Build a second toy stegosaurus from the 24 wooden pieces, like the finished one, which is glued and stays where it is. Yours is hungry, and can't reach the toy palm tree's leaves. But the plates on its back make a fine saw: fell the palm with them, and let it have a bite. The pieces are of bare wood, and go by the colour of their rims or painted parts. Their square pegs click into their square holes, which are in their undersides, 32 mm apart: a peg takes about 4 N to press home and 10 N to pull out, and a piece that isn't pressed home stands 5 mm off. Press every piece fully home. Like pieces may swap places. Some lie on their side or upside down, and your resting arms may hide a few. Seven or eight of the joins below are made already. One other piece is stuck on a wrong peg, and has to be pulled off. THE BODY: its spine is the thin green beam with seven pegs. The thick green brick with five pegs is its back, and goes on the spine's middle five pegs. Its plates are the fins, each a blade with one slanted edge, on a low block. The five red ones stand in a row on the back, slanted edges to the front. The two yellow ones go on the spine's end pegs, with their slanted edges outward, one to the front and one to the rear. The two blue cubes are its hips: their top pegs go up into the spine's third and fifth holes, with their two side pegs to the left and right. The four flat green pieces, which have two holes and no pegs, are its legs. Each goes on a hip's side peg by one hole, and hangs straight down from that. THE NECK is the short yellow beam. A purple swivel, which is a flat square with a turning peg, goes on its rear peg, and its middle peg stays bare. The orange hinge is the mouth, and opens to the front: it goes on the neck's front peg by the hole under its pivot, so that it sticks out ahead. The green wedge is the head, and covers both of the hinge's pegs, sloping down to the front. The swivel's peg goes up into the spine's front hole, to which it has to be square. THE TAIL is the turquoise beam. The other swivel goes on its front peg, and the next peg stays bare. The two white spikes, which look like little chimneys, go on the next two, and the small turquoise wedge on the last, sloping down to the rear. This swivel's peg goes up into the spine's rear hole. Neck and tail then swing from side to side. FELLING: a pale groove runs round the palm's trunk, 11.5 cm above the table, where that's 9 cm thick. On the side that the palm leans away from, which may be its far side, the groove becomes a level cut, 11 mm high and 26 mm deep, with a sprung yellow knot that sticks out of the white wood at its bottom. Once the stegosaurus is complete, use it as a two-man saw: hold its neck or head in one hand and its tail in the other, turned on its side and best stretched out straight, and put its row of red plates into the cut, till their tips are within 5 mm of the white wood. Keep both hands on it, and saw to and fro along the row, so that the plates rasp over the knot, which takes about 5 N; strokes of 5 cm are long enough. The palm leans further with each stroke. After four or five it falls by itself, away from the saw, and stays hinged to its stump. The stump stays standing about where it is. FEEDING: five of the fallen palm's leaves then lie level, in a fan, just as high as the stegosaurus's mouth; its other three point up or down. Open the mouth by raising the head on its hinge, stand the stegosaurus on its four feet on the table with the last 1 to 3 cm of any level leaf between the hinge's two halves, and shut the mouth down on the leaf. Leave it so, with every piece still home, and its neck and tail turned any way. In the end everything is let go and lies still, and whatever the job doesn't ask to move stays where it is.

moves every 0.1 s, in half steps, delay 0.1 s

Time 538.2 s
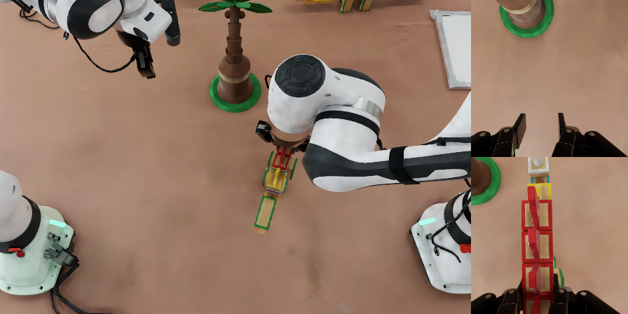C566 R528709349506599514595499468032e626593302 L448700397500600500521500402042e379592308

R443542458
R454532467
R459542471
R463550480
R464556483
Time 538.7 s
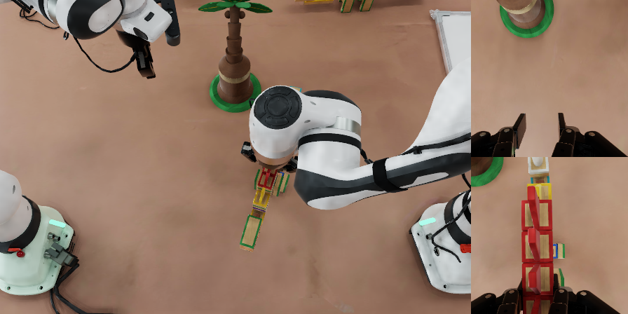C566 R520718341505599515595500468032e619593312 L448700397500600500521500402042e379592308

R470550484
R475544487
R480536494
R487528500
R490520502
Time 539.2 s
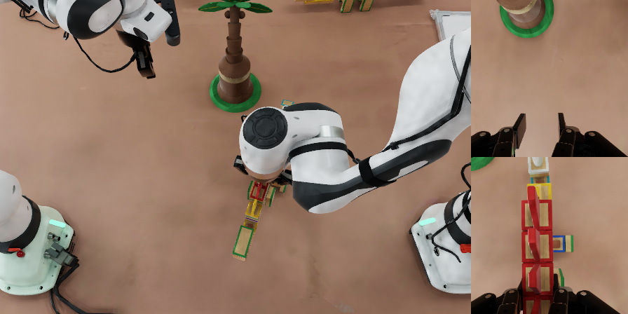C566 R516729338505599514595499468032e611596324 L448700397500600500521500402042e379592308

R493514505504500500490
R493510505
R493506505
R492506503
R495506502
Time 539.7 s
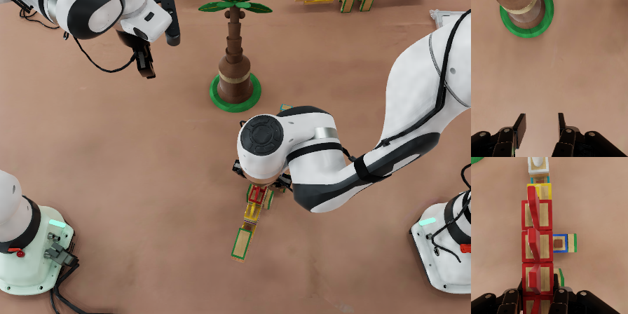C566 R516734338506599514595499468032e608598329 L448700397500600500521500402042e379592308

R495504502
R495498502
R495492502
R495488504
R495486504
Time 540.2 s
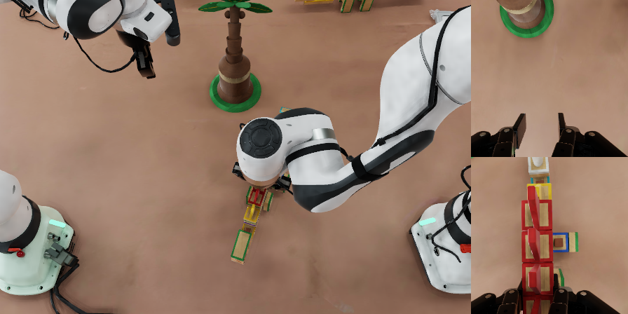C566 R516737338506599513595499468032e606599331 L448700397500600500521500402042e379592308

R497486505
R500488504
R503490506
R506492506
R508492506
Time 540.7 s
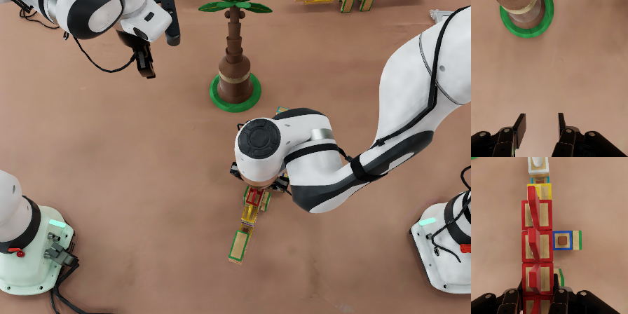C566 R514736337505599514595500468032e606599331 L448700397500600500521500402042e379592308

R508492506
R508494506
R509496505
R509498500
R507502499
R505502498
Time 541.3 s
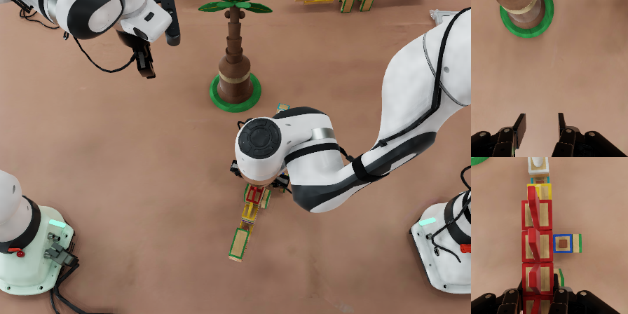C566 R515735338505599516595500468032e607598330 L448700397500600500521500402042e379592308

R504502497
R503502499
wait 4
R512494495
R525490491
R533488488
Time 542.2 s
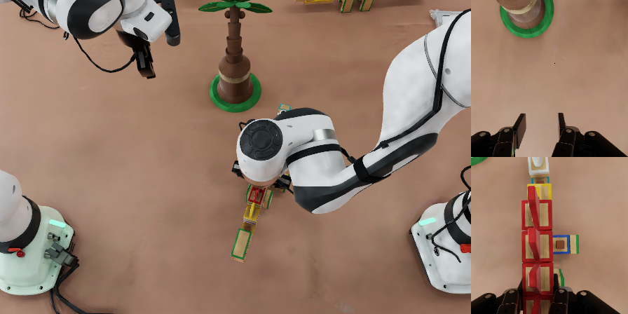C566 R516735338506599516595500468032e607598329 L448700397500600500521500402042e379592308

R533486486502500501490
R527490487
R523496487
R517502489
R512508490
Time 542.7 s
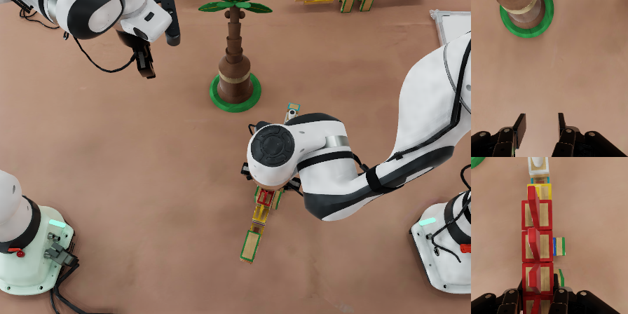C566 R521734337507598518595499468032e611596323 L448700397500600500521500402042e379592308

R504512493
R499512493
R496512495
R494512494
R493512496
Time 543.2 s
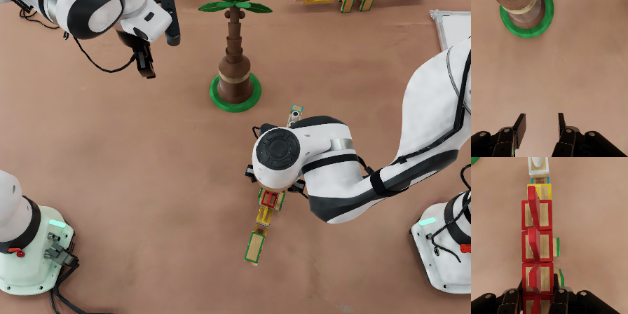C566 R523735336507598518595499468032e611595322 L448700397500600500521500402042e379592308

R491510495
R490510497
R490510497
R490510497
R492510498
R495510497
R496510495
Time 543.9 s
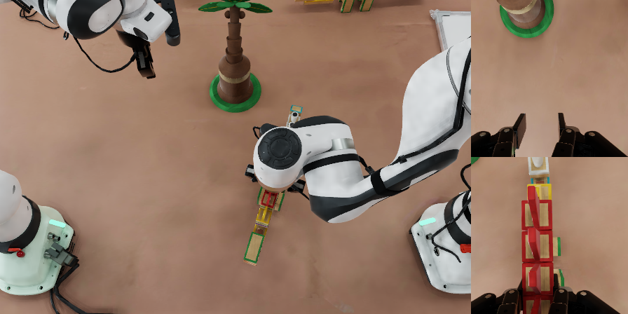C566 R523735337506598518595500468032e611595322 L448700397500600500521500402042e379592308

R495508493
R495506493
R496502495
R495498497
R495496502
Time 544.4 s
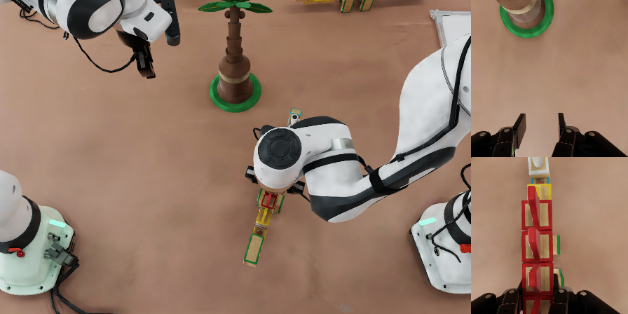C566 R523737336506598517595500468032e611596324 L448700397500600500521500402042e379592308

R495496502
R496496503
hold
hold
hold
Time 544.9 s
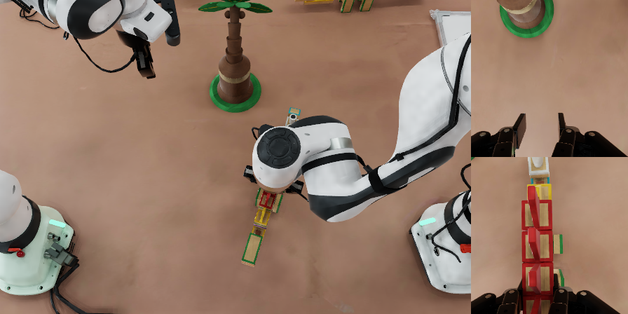C566 R522736336505598517595501468032e610596324 L448700397500600500521500402042e379592308

hold
R504502500
R504502500502500496490
R504504500
R502504501
R499504497
R499504497
hold
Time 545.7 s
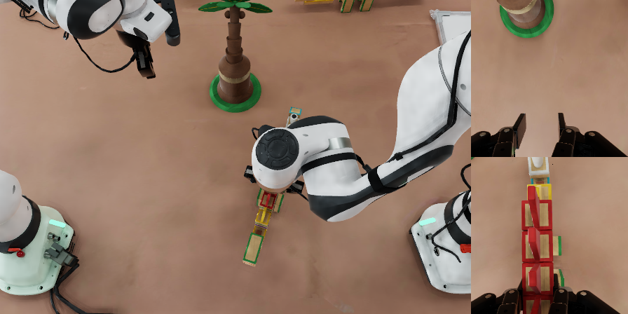C566 R523737336506598517595500468032e610596325 L448700397500600500521500402042e379592308

R498502499
R498502499
R500504500
R501506498
R501508498
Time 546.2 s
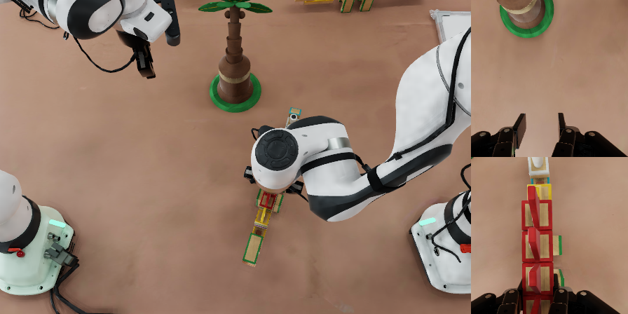C566 R522737336506598517595500468032e610596325 L448700397500600500521500402042e379592308

R501510498
R499510497
R498508499
R498506499
hold
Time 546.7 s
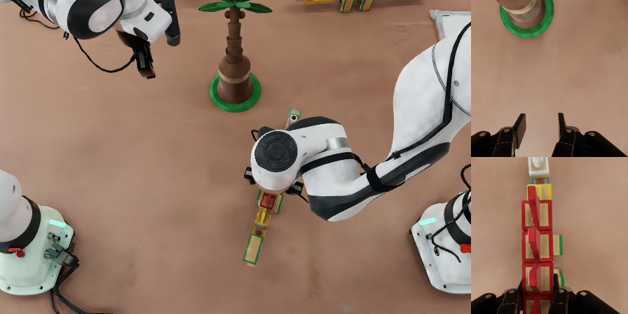C566 R522739336507598517595499468032e609597327 L448700397500600500521500402042e379592308

hold
hold
hold
R502510496
R503520495497500501490
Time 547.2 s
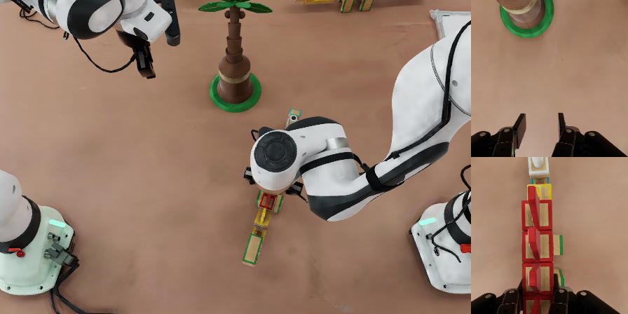C566 R522739336507598518595499468032e608597327 L448700397500600500521500402042e379592308

R506526492
R508532489494500499490
R511532488491500500490
R511532483491500500490
R509532482489500499490
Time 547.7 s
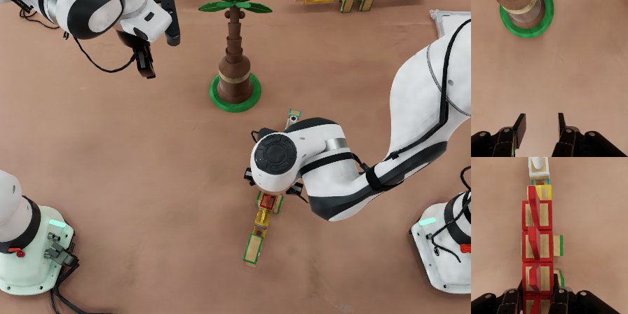C566 R523740336507598519595499468032e608597327 L448700397500600500521500402042e379592308

R509532482489500499490
R507524486493500501490
R504514488
R502514492495500502490
R498514495496500503490
R498514495
R498514495
R498514495
R498514495
R498514495
R498514495
R498514495
R498514495
R498514495
R498514495
R498514495
R498514495
R498514495
R498508495
R498502495
R498488495
R498476495
R498446495495494502490
R499416497496486500490
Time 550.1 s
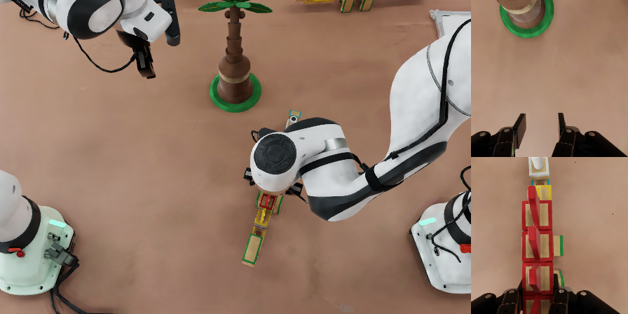C566 R522739335507598516595499468032e609597325 L448700397500600500521500402042e379592308

R502386505497470501490
R510366515502460501490
R516358522504450502490
R518358525505448503490
R517362527505446503490
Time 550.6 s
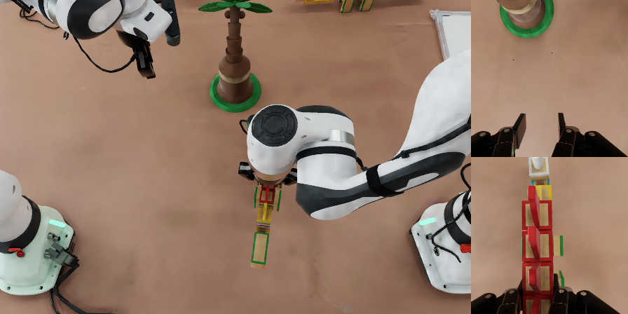C566 R519723335504599511599497488032e616594315 L448700397500600500521500402042e379592308

R515364528503446504490
R509370530499446502490
R506372532496446503490
R499378540495446504490
R496384546494446503490
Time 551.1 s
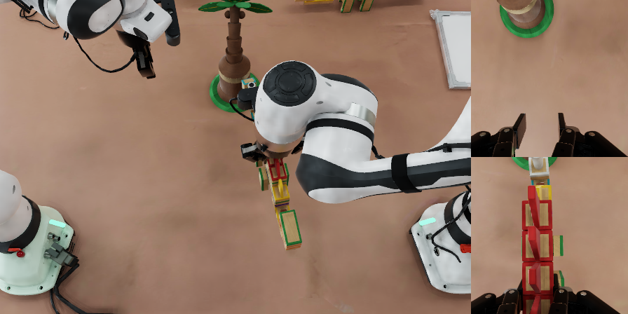C566 R520702342500599513597497522032e627592303 L448700397500600500521500402042e379592308

R492396554495446504490
R487404563493444505490
R483430570493446505490
R480454576493448505490
R479476557493460505490
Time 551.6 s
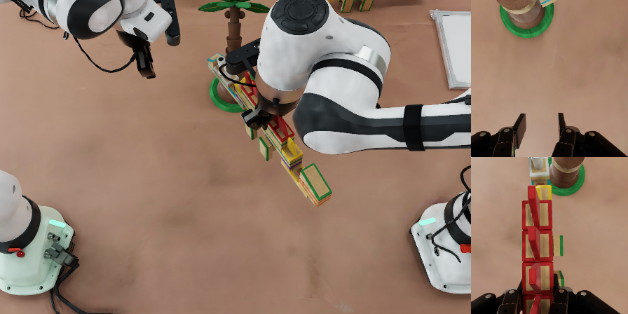C566 R518685355495599511584498554032e629592304 L448700397500600500521500402042e379592308

R476508555494460503490
R469530558494456503490
R470532552495462504490
R470546557496460507490
R472556558498458508490
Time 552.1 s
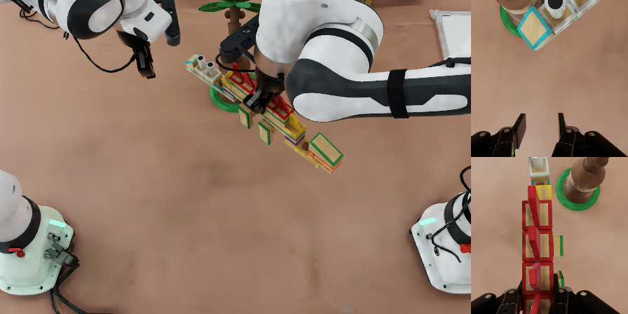C566 R516688365493599507569500572032e626592311 L448700397500600500521500402042e379592308

R477546549499464506490
R480558546501462507490
R482566543503458508490
R483554536503462508490
R489564533503460508490
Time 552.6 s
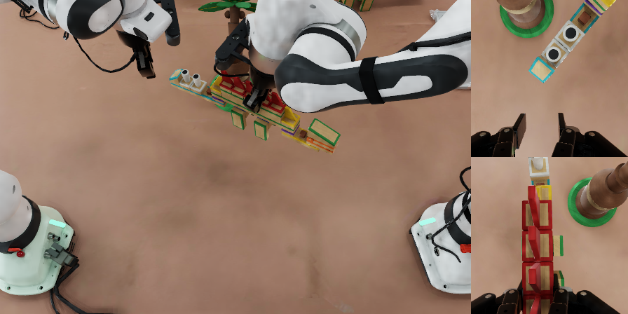C566 R513700373489599503550502587032e620593320 L448700397500600500521500402042e379592308

R492570532503458508490
R494560528504464509490
R496568525504462509490
R497574523504460509490
R497560519504464509490
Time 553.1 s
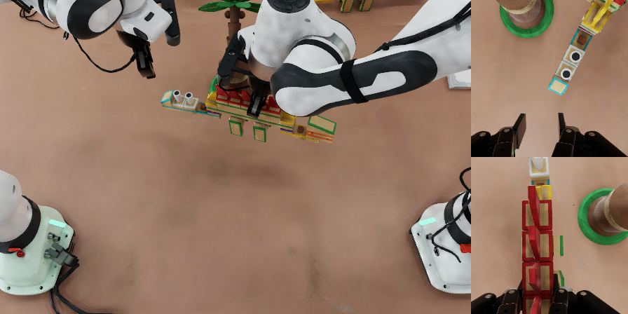C566 R511715377486599500526503597032e614596328 L448700397500600500521500402042e379592308

R497568519504462509490
R497570519506462510490
R498560517506466510490
R501556514506468510490
R502548513505472507490
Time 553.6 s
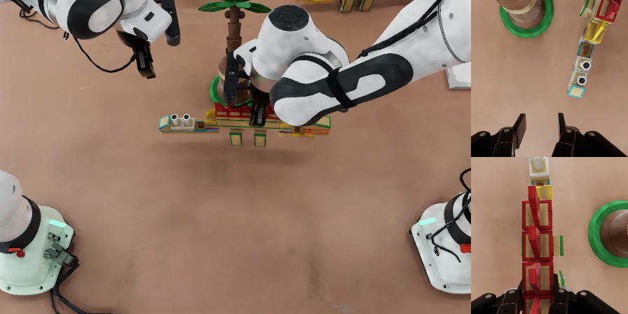C566 R511728378483599498506503600032e609598334 L448700397500600500521500402042e379592308

R501540512505476507490
R502532510505480507490
R500518509505486507490
R502512510503492506490
R503508508503496506490
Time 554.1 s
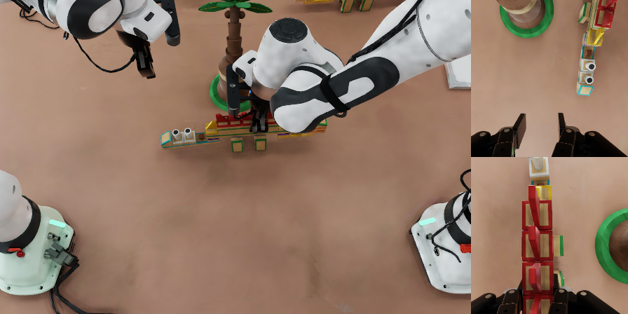C566 R510736378482598497494502600032e606601339 L448700397500600500521500402042e379592308

R503508508503496506490
R503506511503496506490
R504508509503498506490
R503508511503498506490
R506506510503498506490
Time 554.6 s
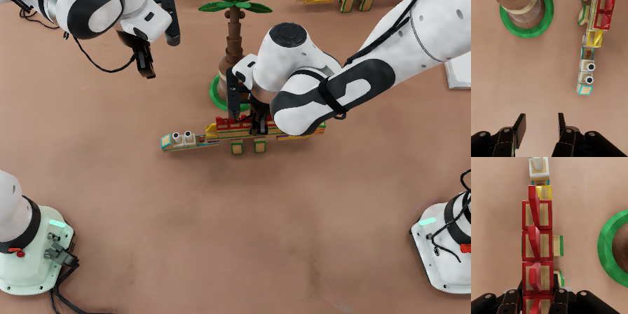C566 R510739378482598497493502600032e605602341 L448700397500600500521500402042e379592308

R506504510
R506502510
R507502508
R507502508
R507502508
R507502508
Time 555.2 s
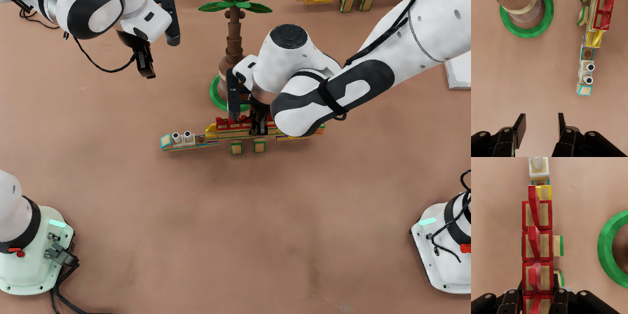C566 R510740379481598497492501600032e604603341 L448700397500600500521500402042e379592308

R507502508
R504500505
R504500500
R504500500
R504500500
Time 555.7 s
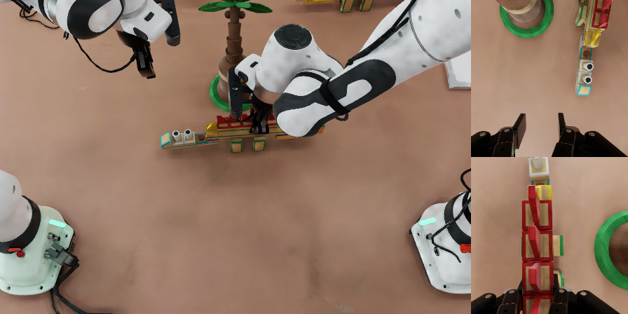C566 R510740380479598498492500600032e605603342 L448700397500600500521500402042e379592308

R504500500
R504500500
R504500500
R504500500
R504500500
R504500500
R504500500
R505500498499500497514 L502518488500500500513
R505500498499500497510 L503536477500502500513
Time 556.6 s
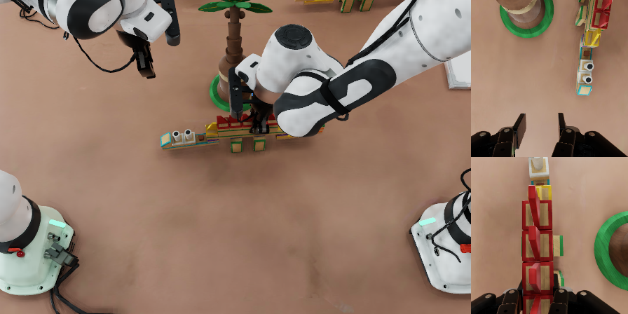C566 R510740380479598498491500600032e605603342 L448701397500600500521500402043e379592308

R505492498499500497510 L507560461500502500512
R507482499499500497506 L508576450499504502500
R503470495 L512586443
R500470491 L512566456
R499454488 L516566457498500499500
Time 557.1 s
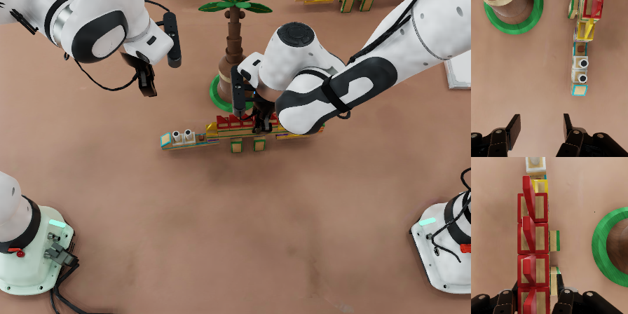C566 R512740381480598498491500600042e606602342 L447711391499600501517501402055e379592307

R501440489 L519570456
R504428488 L522582450
R504436488 L522570458496498500500
R506434489 L524576454496500500500
R507434488 L527580453
